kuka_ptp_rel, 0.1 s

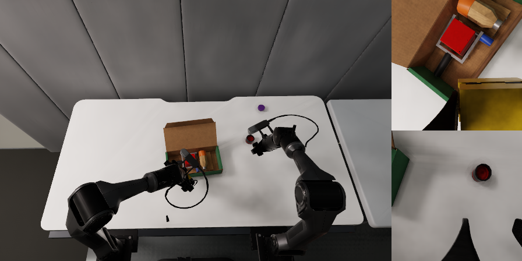R joints -1 100 -63 3 41 -30, 381 -282 130, 31 6 -95, 46 -89 9, 57. L joints -52 96 -55 28 36 -25, 257 53 111, 33 -10 -94, -70 -69 -17, 72. Camera -46 5 1025, 49 -1 -87, 0 -100 1

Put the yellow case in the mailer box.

R: PTP_REL {A1 -2.76, A2 -1.11, A3 0.23, A4 4.22, A5 2.63, A6 -9.64}
R: GRIP(57.8)
L: PTP_REL {A1 1.13, A2 5.29, A3 -7.96, A4 -4.56, A5 3.24, A6 9.28}
L: GRIP(58.6)
